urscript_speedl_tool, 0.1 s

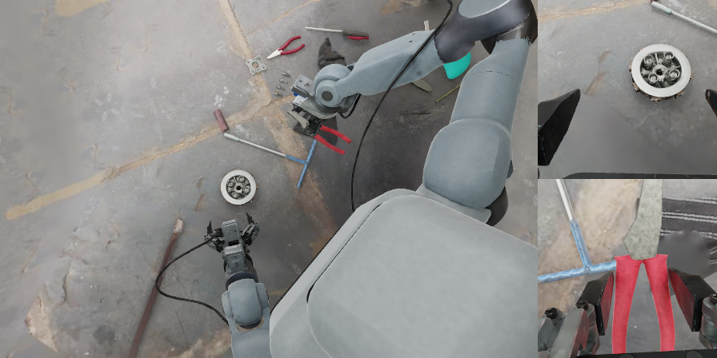R 136 1220 368, -5 100 -5, 49 7 87, 47. L -109 1144 94, -20 71 67, 97 5 24, 97. Camera 1332, 0 98 17, 100 0 0

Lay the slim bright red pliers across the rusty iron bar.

speedl(in_tool([0.030, -0.125, 0.005, 0.03, 0.01, 0.66]), a=5) # right
rq_move(248) # right
speedl(in_tool([0.008, 0.060, 0.020, -0.10, -0.04, 0.13]), a=5) # left
rq_move(23) # left
